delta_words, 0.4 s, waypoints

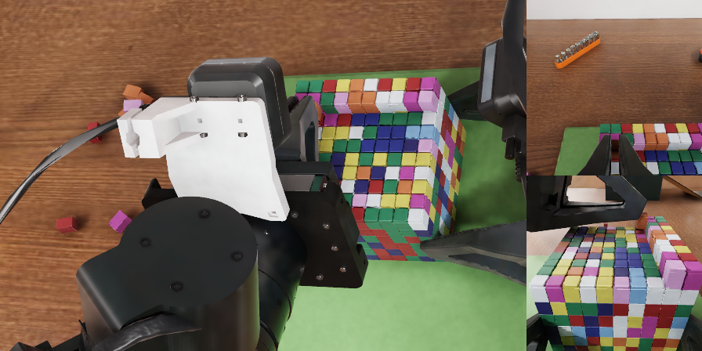R -151 670 336, -98 14 17, 17 0 99, 81. L -221 615 358, 18 32 93, 98 0 -19, 6. Camera 698, -33 83 44, 93 37 0

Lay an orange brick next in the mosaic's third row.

R right 0 tipnear 1 close 2 L near 1 tipaway 1 open 25
